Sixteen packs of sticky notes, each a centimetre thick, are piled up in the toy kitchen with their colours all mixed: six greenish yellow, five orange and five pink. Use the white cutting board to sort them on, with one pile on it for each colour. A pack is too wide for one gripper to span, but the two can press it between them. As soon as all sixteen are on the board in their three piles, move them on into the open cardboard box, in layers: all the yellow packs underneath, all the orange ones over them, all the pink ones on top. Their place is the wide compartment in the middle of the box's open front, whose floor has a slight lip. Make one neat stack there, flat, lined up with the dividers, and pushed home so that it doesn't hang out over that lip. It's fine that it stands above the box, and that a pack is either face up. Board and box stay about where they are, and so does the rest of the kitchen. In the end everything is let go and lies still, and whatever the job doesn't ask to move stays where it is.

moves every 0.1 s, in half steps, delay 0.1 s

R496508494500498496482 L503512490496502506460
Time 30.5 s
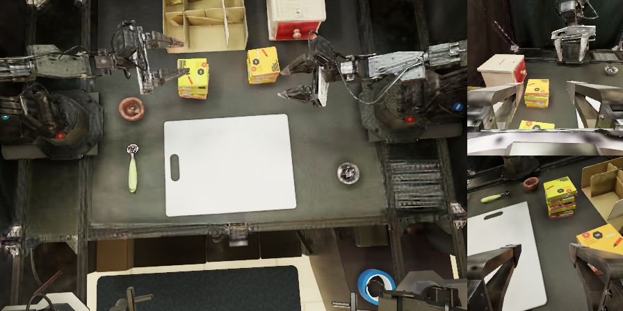C579 R527711336413549504485481403058 L472691344597517520480497598057

R493516485501496492482 L506524480493504509460
R486532471499490484490 L511550461486510521462
R478538454500486480500 L516570445482512529481
R469548441500482474500 L522588429483514541494
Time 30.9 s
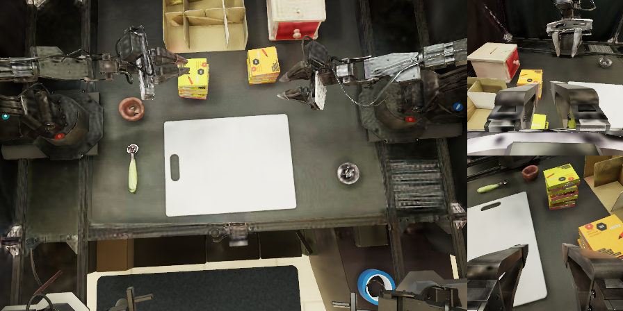C579 R527718333418557501486482403041 L473701338595529514484504599006

R465554433502480472500 L528592420482516545500
R462560429506480470500 L533600414486516549500
R460560427508480473500 L531604414490514551500
R462562429512482475500 L531600414498510548500
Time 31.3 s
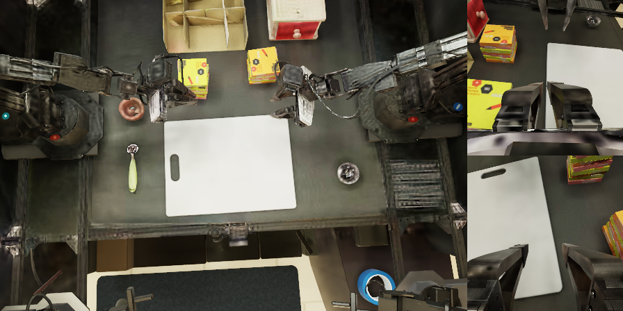C579 R522731322432573494493485401041 L476721323581558502490511599005

R461558431516484479500 L531596418502508546500
R465550437519482485500 L530586428507506539500
R465542441521480492500 L529576434510504531500
R472532452516484495500 L526554448512504521500
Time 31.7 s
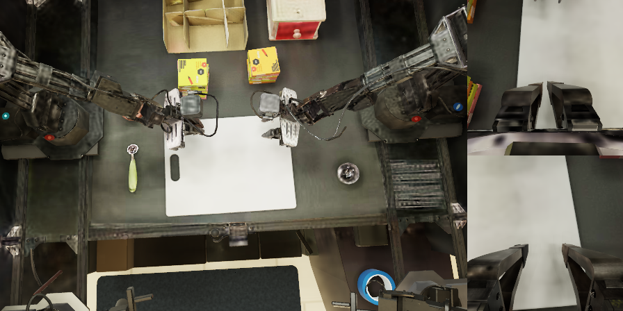C579 R518742312443582496498494400041 L479739309562579500491507599005

R473520462512488499500 L525540460513504515500
R478508472508492501500 L522520476509502507500
R481498480504494502500 L517506483506502502500
R487490487 L514494495
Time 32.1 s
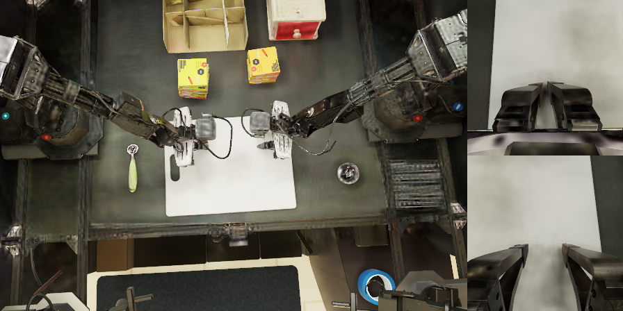C579 R515747308445584498503500400041 L481747304554584504492501600005

R489486487 L512488497
R491484489 L512484499
R491486489 L512484501
R491484491 L514482499
R489484489 L512484499
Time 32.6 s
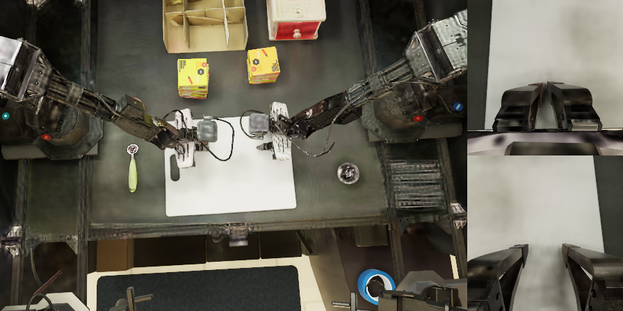C579 R515748308445584498503500400041 L481747304554584504492500600005

R493486493 L510486499
R494488496 L506488500
R496492498 L504490500
R496492498 L502492500
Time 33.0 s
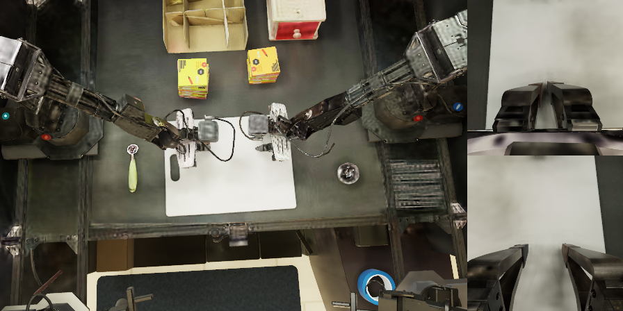C579 R514746307444583498504500400041 L482746303555583504493500600005

L502496498
R500496498
hold
hold
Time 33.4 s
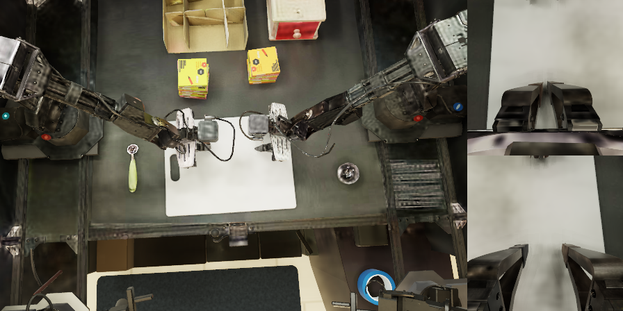C579 R514746307444583497504499400041 L483746303555583504493500600005

R502504500 L500504500
R500512500 L502510500
R502520500 L500518500
R502526502 L496526500
R506532502 L494532502
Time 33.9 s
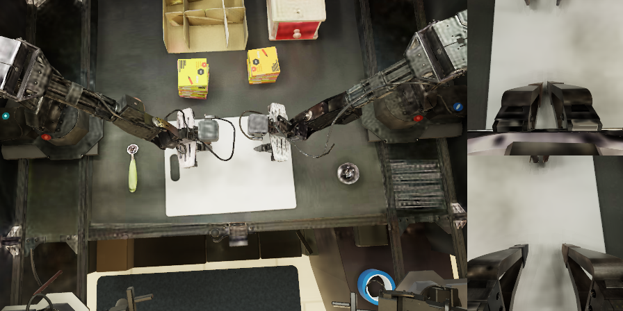C579 R513746307442582497503498400041 L484746303557582504492501600005

R508532503 L492534501
R510532505 L490536503
R512534505504498496500 L490536503
R512536505504498494500 L488538505502500506500
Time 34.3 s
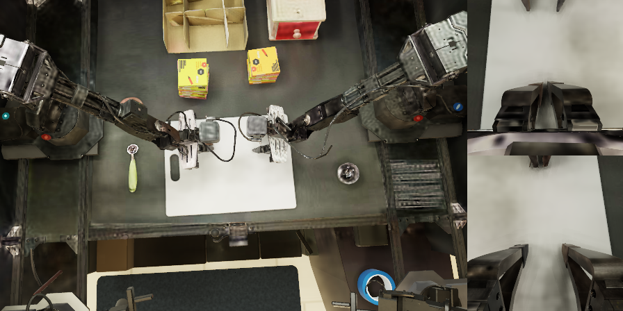C579 R512748306441581497503498400041 L485748303558581504492501600004

R516538505504496494500 L486536505501500508500
R515538507505498492500 L482540505503502508500
R519538508505496490500 L481542507501500510500
R521534508505498490500 L479540506503500510500
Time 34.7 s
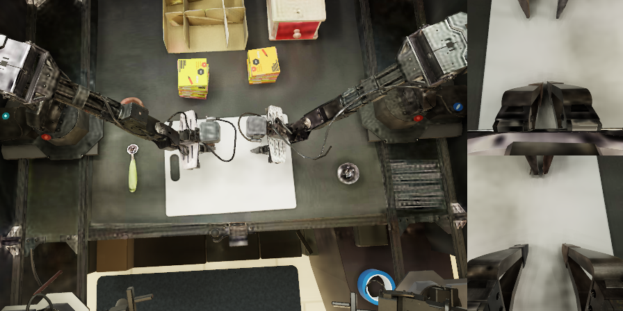C579 R511748306440580496503498400041 L486748303560580503493502600004

R521530508505498490500 L477536506503500512500
R519530510505498490500 L475532508503498512500
R519528510505500490500 L477530506501498512500
R519526508503500490500 L477530508501498510500
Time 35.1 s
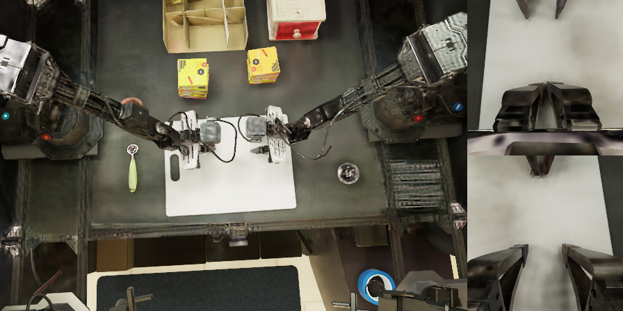C579 R511748306440580496504499400041 L486748303559580503493501600004

R519524508503500490500 L477528508501498510500
R519528508503500492500 L477530508501498510500
R519526510503502492500 L477528506501498508500
R519526508503500492500 L479528508501498508500
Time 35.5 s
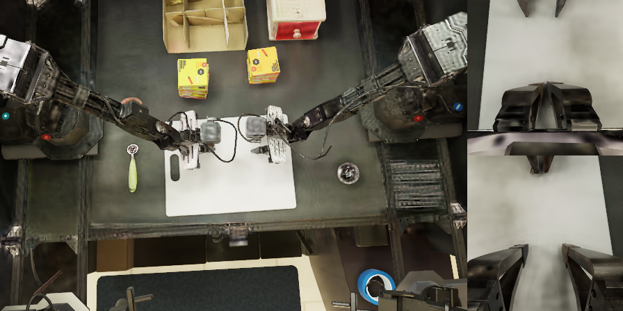C579 R511748306440580496504499400041 L486748303559581503493502600004

R519524508503500492500 L477530508503500508500
R500500500500500500500 L500500500500500500500
hold
hold
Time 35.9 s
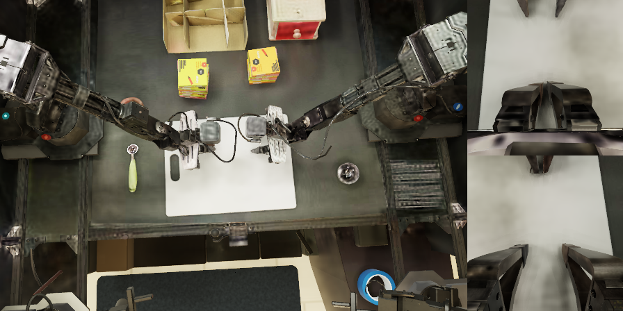C579 R511748306441580496504498400041 L486748302559581503493502600004

hold
hold
hold
hold
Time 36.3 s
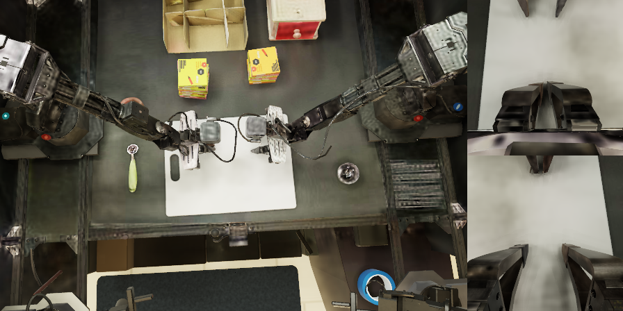C579 R511748306441580496504498400041 L486748302559581503493502600004

hold
R501488492 L499486512
R497472484 L494474524
R492448501 L487452537
R489452511496506502500 L485458535496492502500
R484436531494510504500 L471450538494490504500
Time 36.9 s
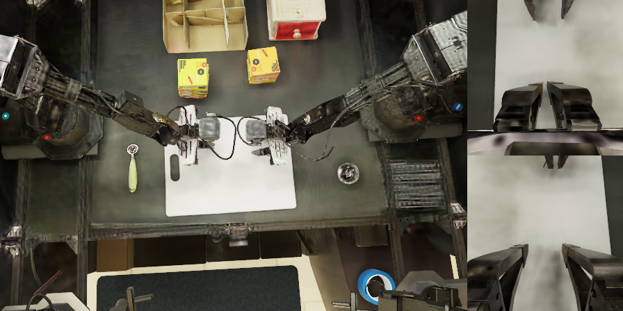C579 R511744304442581496508501400041 L485742305559580502497500600004

R471418560494510504500 L449438558496492506500
R457398585494510504500 L433422583496494506500
R449406606492512503500 L420430602493492507500
R443414614492514505500 L411446607491490509500
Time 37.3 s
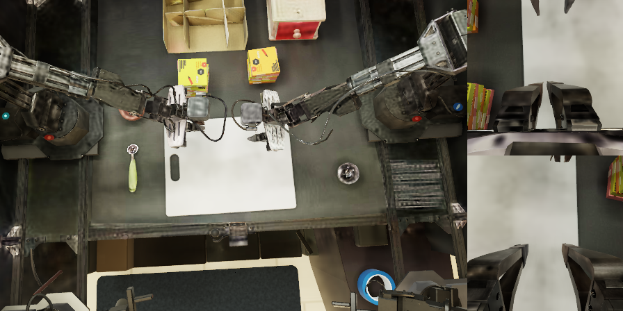C579 R506730316441581497509502400041 L476727318558582502498499600004

R447450616492512505500 L409476607491490511500
R445472614494510506500 L411496605493492509500
R449488610496510504500 L418510598493494509500
R454494603496510504500 L423514590495494510500
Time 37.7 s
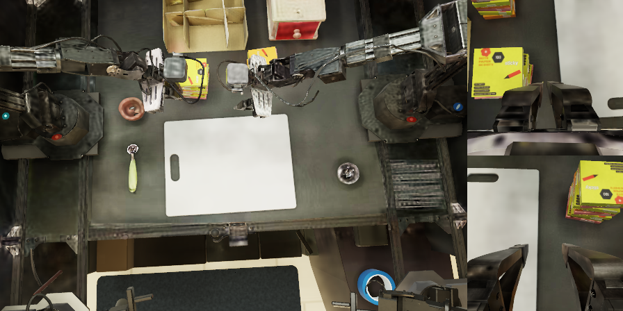C579 R497724334439580497506500400041 L462722336554584501498500600004

R459504587498508504500 L434526573493494509500
R464510575498506504500 L443538560493496509500
R473518558498506502500 L458540543493496507500
R480520547498506502500 L467544532494494506500
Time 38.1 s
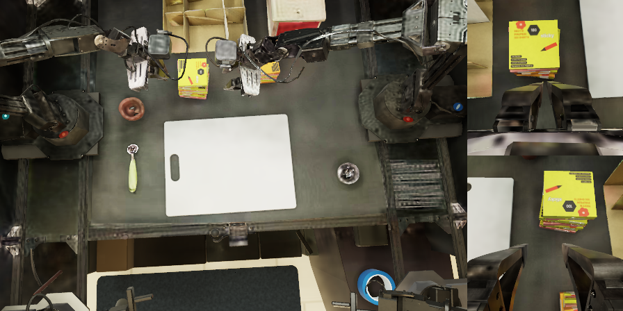C579 R491726346439579497505500400041 L453724348552585501498500600004

R483514533 L481538515494494506500
R486510523 L489532509494496506500
R473502516 L516520505496498502500
R455498510 L539510509
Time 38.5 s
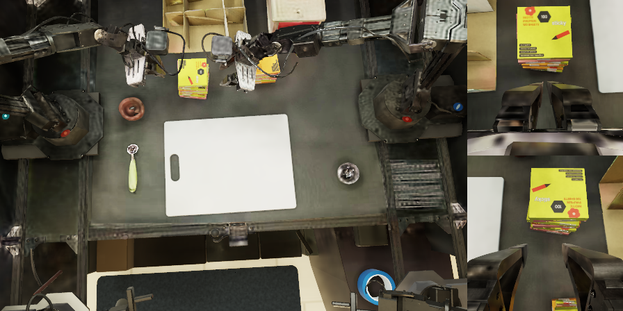C579 R489729348439579497504499400041 L452728350551586500497502600004

R455498510 L546506508
R461496509 L540506503
R476504502 L526510500
R486512499498500498500 L516512499
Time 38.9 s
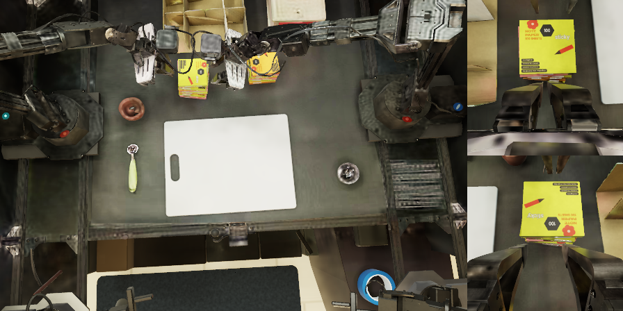C579 R483730350439579498503500400041 L458728351551586500497502600004

R492510499 L510510499
R492500499 L506510500
R494494502 L504506500
R496494502 L504506500
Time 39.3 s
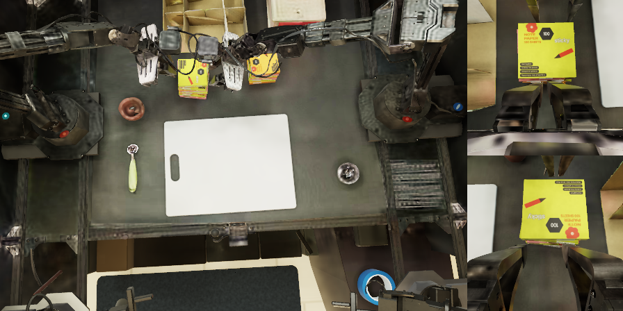C579 R482731349440580497503499400041 L459728351551586500497501600004

R496496500 L504506500
R496496502 L504506500
R496496502 L502506500
R498496502 L502504498
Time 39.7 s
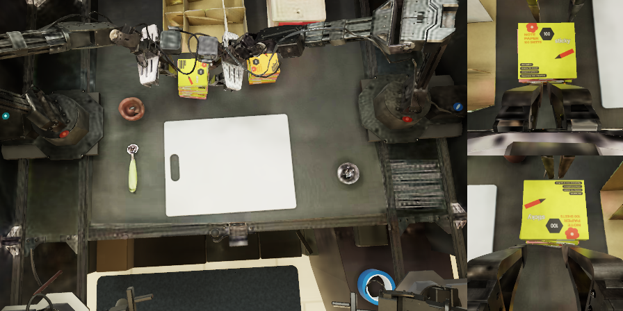C579 R482731349440580497503499400041 L459729351551586500496502600004

hold
hold
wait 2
R498496502 L510502501
R498494502 L520502502
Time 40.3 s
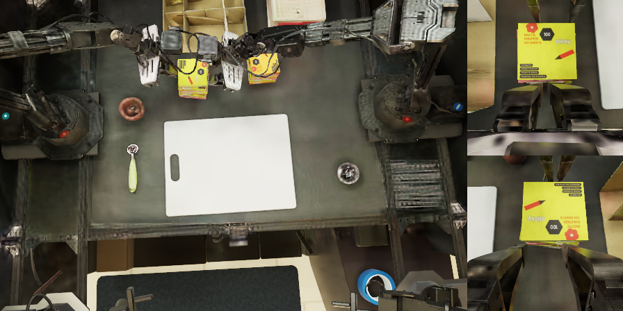C579 R482731349439580497503499400041 L460729351551586500496502600004

R494492498 L520498500
R492490497502498504500 L520492498502502496500
R487476493501498508500 L515488493502504496500
R483464493501498510500 L511484491502504494500
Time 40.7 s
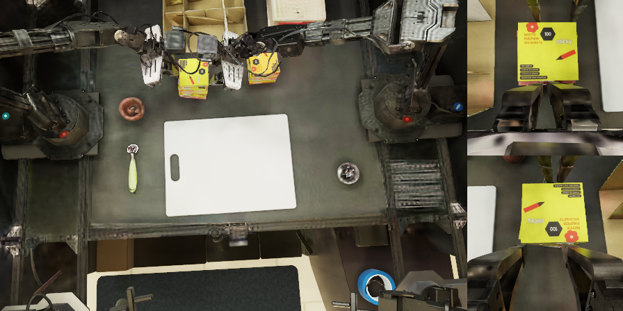C579 R482731350440580497502498400041 L461730352550587500495503600004

R483454491503498510500 L517468493505504492500
R485446491503498510500 L518454495505502492500
R486442479501498508500 L519450483503502492500
R488446469501498508500 L518454471503502492500
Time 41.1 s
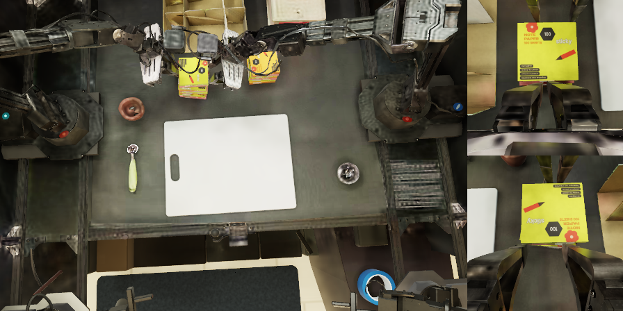C579 R482728349440580498502498400041 L461727351550587501495502600004

R492460443501496508500 L516470445502502494500
R500476426502496506500 L516482423502502494500
R500482400502494506500 L520488397503504492500
R501480392501494508500 L521488389503502492500
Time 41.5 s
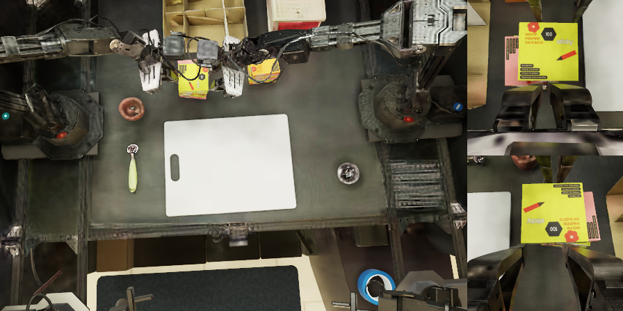C579 R483726339440580497502498400041 L462725341550587501493503600004

R501488392503494508500 L521490387503502490500
R501494392504494506500 L521492387503504490500
R499524406504496506500 L518518399505504492500
R501550418504496504500 L519540411505504492500
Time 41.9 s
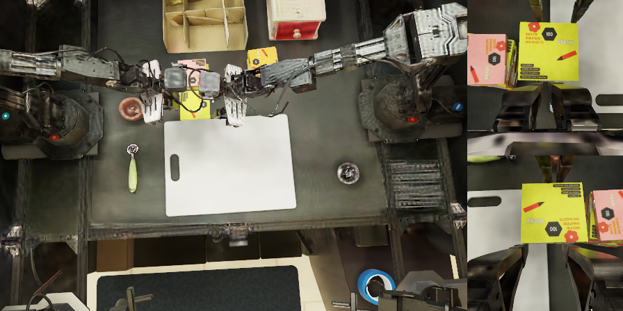C579 R484727320440580496503498400041 L463726321550587502490503599004

R499572438504496504500 L516564431504504494500
R500578452504494502500 L514570447502504494500
R498570472502496502500 L511564465502504494500
R497562482 L510556477502506494500
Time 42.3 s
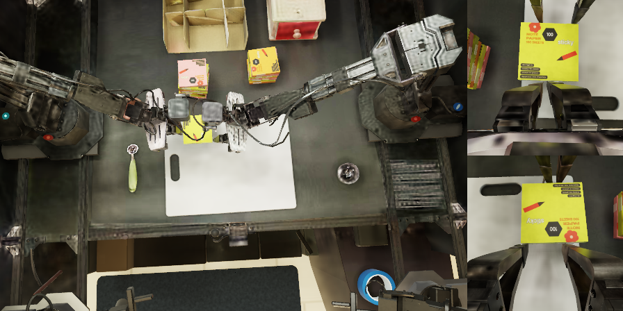C579 R485740309440580496504498400041 L464739311550586504488502599004

R497542492 L509536489504506494500
R496524498 L506520494502508496500
R496510502 L506506500502506496500
R496502504 L506500500
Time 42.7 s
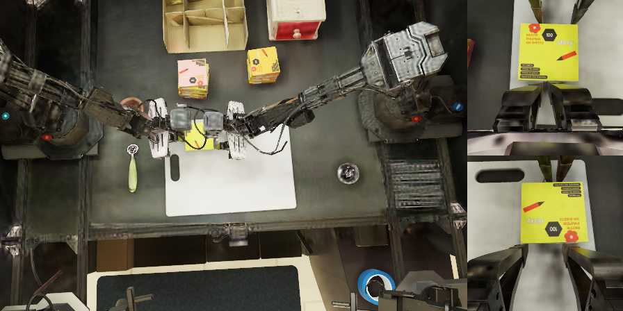C579 R485746308440580496504499400041 L464744309551586504490501599004

R496500504 L506496502
R494496506 L506494502
R494498506 L504494502
R494498506 L504494502
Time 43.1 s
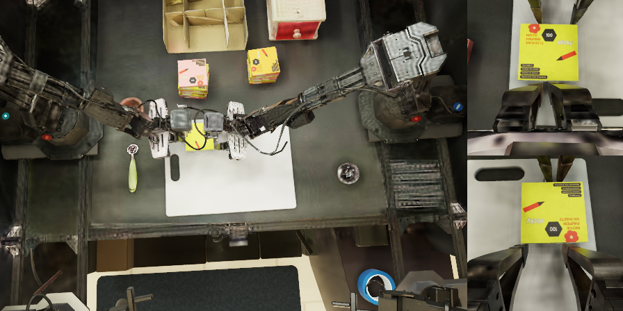C579 R485746308440580497504499400041 L464745309551586504490501599004

R494496506 L504494502
R494496506 L504494502
R494496504 L504494502
R494496506 L506494502
R493496507 L506494502
R494496506 L504494502
R494502504 L504502500
R492506501500498506500 L502510500
R492508497500496504500 L502512498
R490504499502494504500 L502510496
R488498499502496506500 L502504498
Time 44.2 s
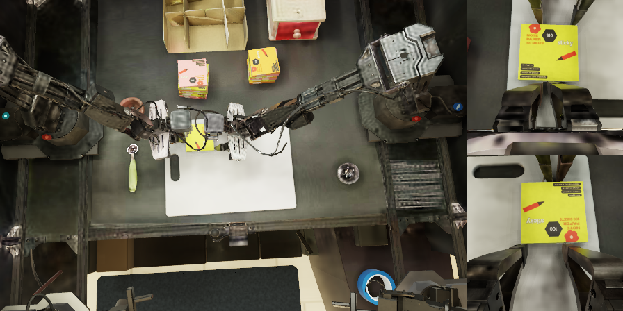C579 R485748307440580496504499400041 L464747309552585504489502599004

R488496499500498506500 L500504500
R496500502502496502500 L496504502502502502500
R504508500502496498500 L488508503502502504500
R514504501 L482508505
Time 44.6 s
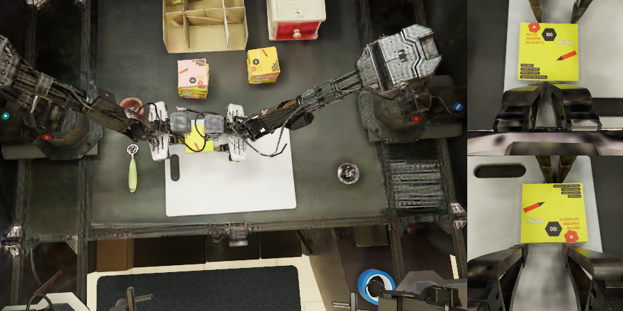C579 R485748307439579496506499400041 L464748308551586504490502599004

R522498504 L473506506
R530490506 L465500505
R536486507 L461494505
R524480506 L476486504
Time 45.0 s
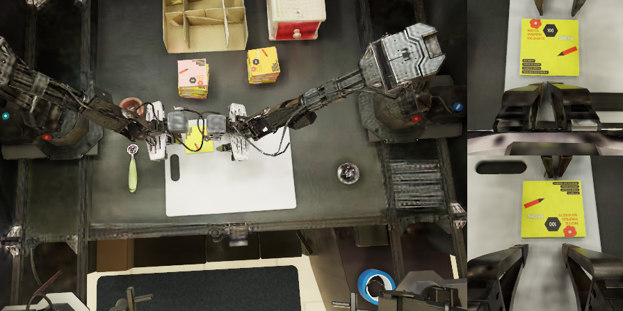C579 R488747307439579496506499400041 L461747308551586504489502599004

R515480507502500500500 L492478505504502498500
R512472525 L484476527502500500500
R514468545 L476472544502502502500
R514462581 L470464576
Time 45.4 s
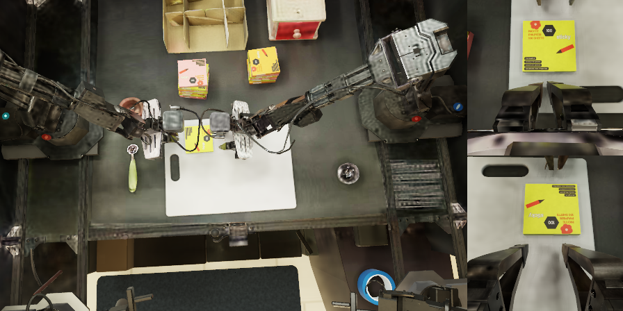C579 R489743309439579495509500400041 L460742310552586503494500600004

R512456607 L466460598498494504500
R506450623496508500500 L469456612496490502500
R504448623494508500500 L473454616494490500500
R504460621494508500500 L475464610494492500500
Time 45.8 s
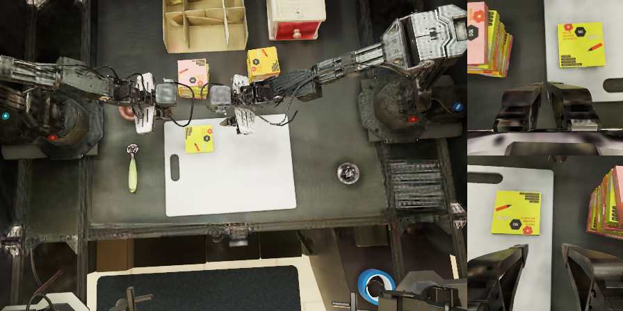C579 R489735325439579496510502400041 L456735325550586503495499600004

R503466613494506502500 L475472606494492500500
R504488599494506500500 L475488590494494502500
R505506585494504498500 L478496580496494502500
R505510563 L483502559
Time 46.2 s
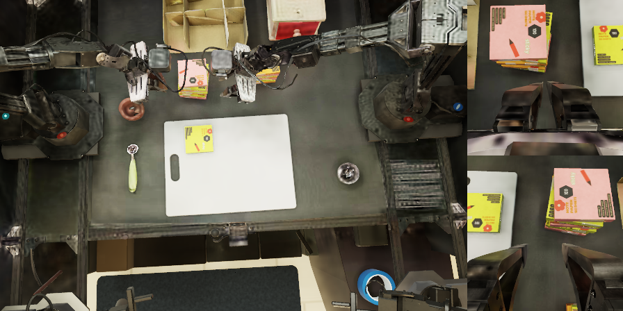C579 R490731344439579495508499400041 L452731344551586502493502600004

R504512546 L488500545
R500508528 L494502526
R499506518 L497502516
R479506508 L519504510
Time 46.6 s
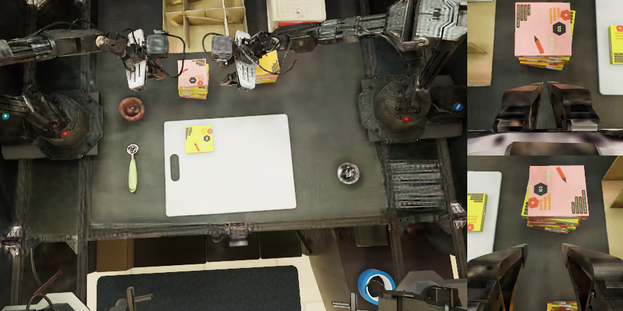C579 R489732350439579494507498400041 L451731350551586502491502600004

R463508505 L537504511
R462508503 L540504507
R468510499 L534504503
R478508496 L522504502
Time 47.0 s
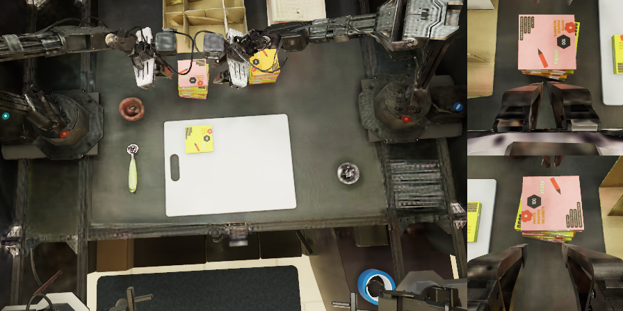C579 R483732351439579495506498400041 L457731351551586502491503600004

R482504495 L518506501
R492504495 L510504503
R496502496 L502502500
R500504496
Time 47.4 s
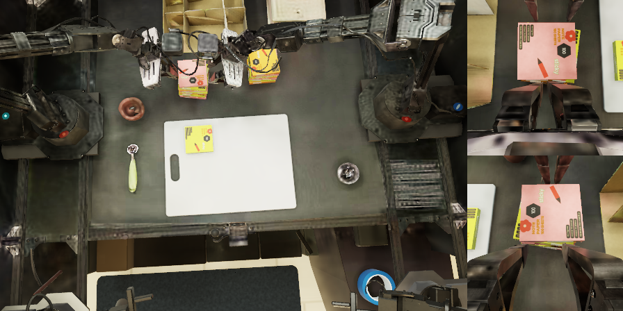C579 R481732351439579495506498400041 L459732351550586502491502600004

R500504496
R500504494
R502506496
R500504496
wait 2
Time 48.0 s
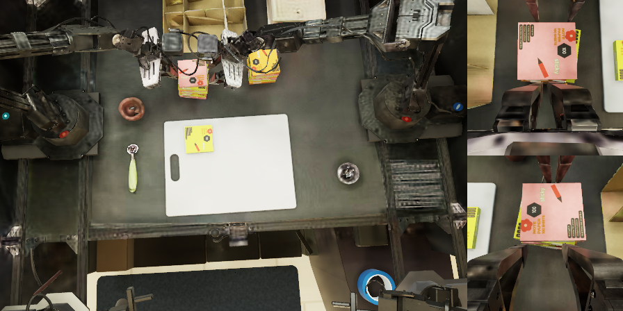C579 R481733351440579494507498400041 L459732351550586502491502600004

hold
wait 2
L510500501
R498500498502500502500 L524498502
R496496496 L524496504502502498500
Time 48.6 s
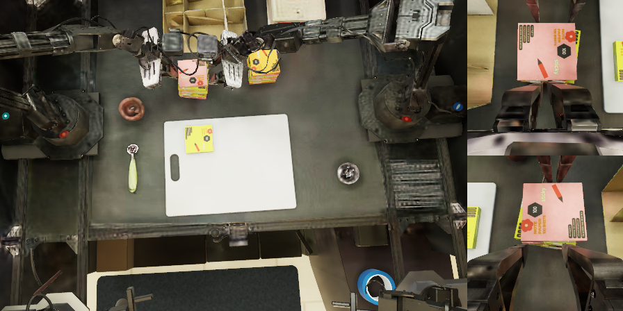C579 R481733351440579494507498400041 L460732351550587502491503600004

R493492493 L522494502
R489474491502498506500 L518486499502502494500
R483460487503496510500 L515484493502504494500
R483448487503496512500 L518468497503502492500
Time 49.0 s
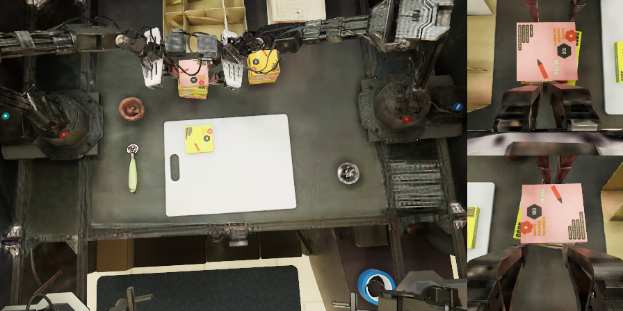C579 R482733351440580495506498400041 L460733351549587502491502600004

R483438489503498512500 L522456500503502490500
R496442476501498508500 L527450490505502490500
R503450466502498506500 L530452480505502490500
R513460441502498506500 L538466449503502492500
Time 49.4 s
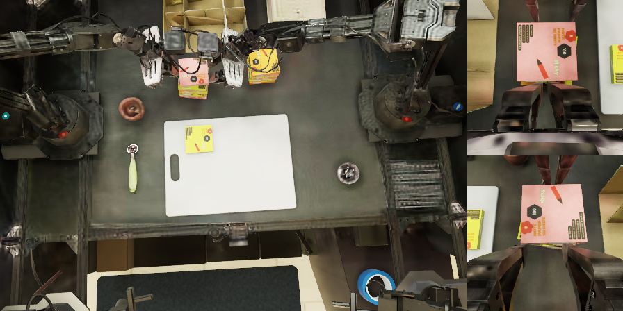C579 R482728349439579495506498400041 L461728350550586503491502600004

R523472418502498506500 L542480425503502492500
R535480390502498504500 L560480398503504490500
R544484377504498504500 L575476384505504486500
R549484363504496504500 L581478364503506486500
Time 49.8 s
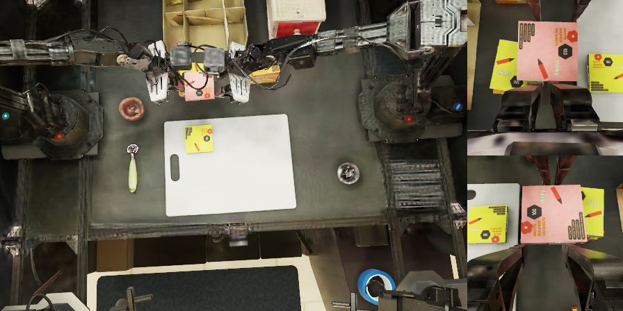C579 R488727333441580496504497400041 L467728334550586503489503599004

R555486358504494504500 L586476358503506484500
R555494360504494502500 L584482358505506486500
R555504364504496502500 L583488362505506486500
R552526380506496500500 L580504376505506486500
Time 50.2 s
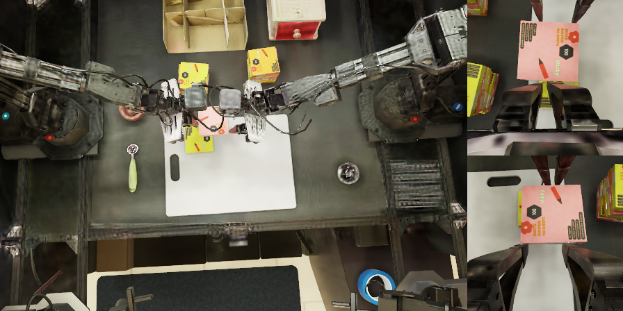C579 R497727311442581496502496400040 L476728312552585503488503599004

R548546396508496499500 L575516388503506486500
R539558415508494497500 L567526409503504488500
R534562430508494497500 L562530423503504488500
R524560454506496498500 L552532446503502490500
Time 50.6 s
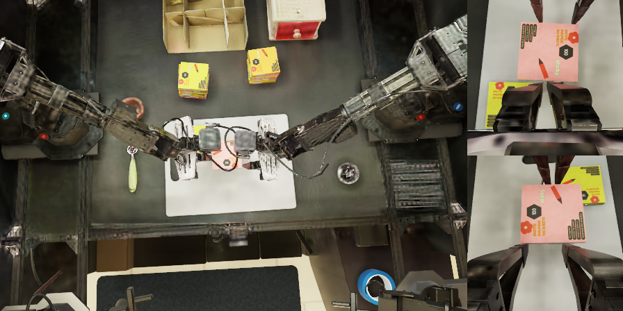C579 R507736289443582497502498400040 L486736291555584504489502599004

R517554467 L547528462503502490500
R507544485 L540518479503502492500
R502534496 L535510489503502492500
R500524506 L530498500501500492500
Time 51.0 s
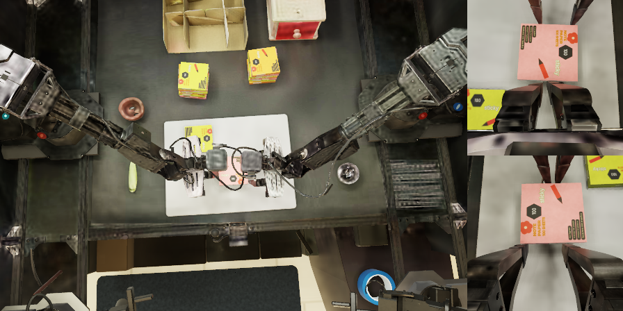C579 R509743283443582497503499400040 L488743284555583505489501599004

R495514512 L528492506501500492500
R495508514 L525486510500500494500
R495504516 L525482512501500492500
R495500516 L523480512501500492500
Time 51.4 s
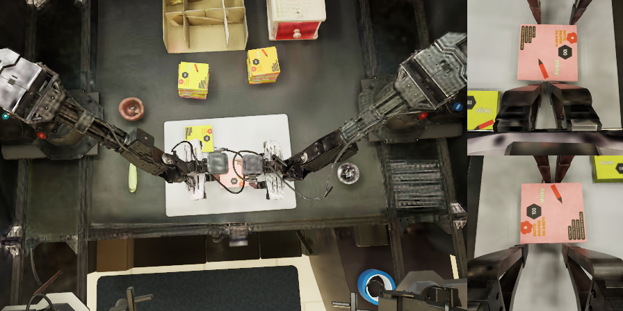C579 R510745282443582497504499400040 L489745283556583505490501599004

R495502518 L525480514500500494500
R493500517 L525478512498498494500
R492502519 L523480514500498494500
R492502519 L521480514500498494500
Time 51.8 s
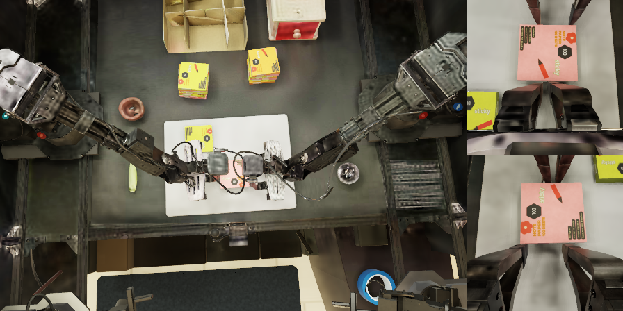C579 R510745282443582497504499400040 L489745283556583505490501599004

R492500519 L523480516500500494500
R493500517 L525480516501498492500
R492502519 L523480516501498492500
R492500519 L523480516500498494500
R492502519 L523478518500500494500
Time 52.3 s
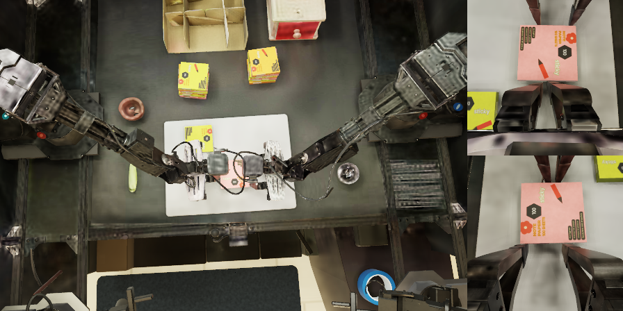C579 R510745281443582497504499400040 L489745282556583505490501599004

R490500519 L523482518500498494500
R490500519 L523480518500498494500
R492500519 L523480518500498494500
R489502515 L519490518500498494500
R483508511502504502500 L513504517502498496500
